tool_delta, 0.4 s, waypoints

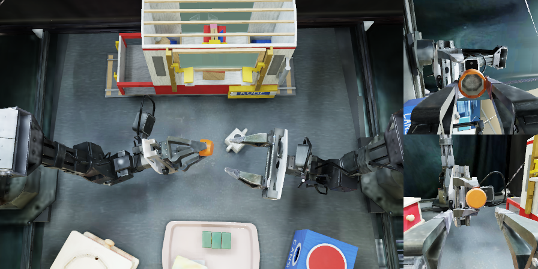R 65 807 173, -96 -24 15, 15 1 99, 53. L 6 802 186, 95 -22 22, -24 -97 6, 34. Camera 976, 0 96 26, 100 0 0

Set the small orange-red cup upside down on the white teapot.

R499504523500501500501 L500500499500499500466
